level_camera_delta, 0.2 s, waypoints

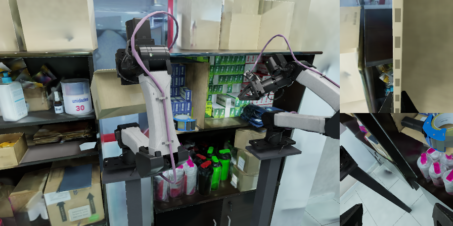R 312 228 882, -85 49 19, 40 37 84, 60. L -154 92 692, -48 23 85, 11 97 -20, 3. Camera 460, 0 33 95, 100 -1 0

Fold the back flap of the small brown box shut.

R500500501500501500501 L503489498503479502497
